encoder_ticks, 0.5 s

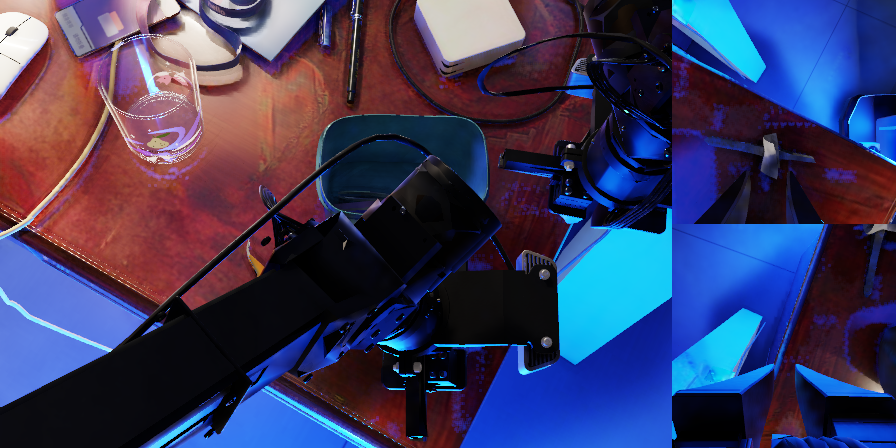R joints 10 124 104 -69 1 20, 417 -228 48, 0 -1 -100, 18 98 -1, 15. L joints -47 130 101 -38 14 42, 323 -117 29, 7 -46 -89, -100 3 -9, 22. Camera 159 -5 689, 36 -3 -93, 1 -100 4
2160,3454,3230,1268,2059,2278,15,1508,3523,3202,1615,2205,2531,22

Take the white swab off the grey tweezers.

2160,3454,3230,1268,2059,2278,14,1509,3538,3195,1635,2205,2532,23
